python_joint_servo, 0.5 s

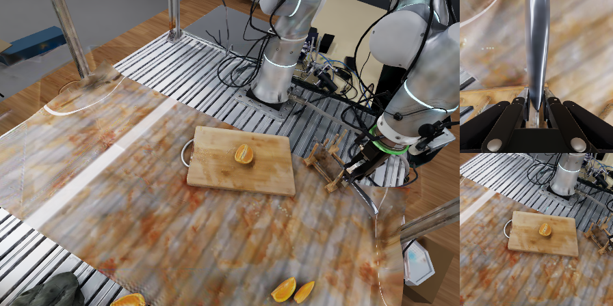R joints 40 -20 22 129 -13 56 17, 306 375 85, 0 0 -100, 82 -57 0, 13. Camera 855 196 693, -57 -21 -79, -49 87 12
arm.servo_j([0.699, -0.341, 0.392, 2.244, -0.235, 0.983, 0.299])
arm.gripper.move(0.013)

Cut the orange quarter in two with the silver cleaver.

arm.servo_j([0.676, -0.273, 0.431, 2.214, -0.183, 0.887, 0.220])
arm.gripper.move(0.000)
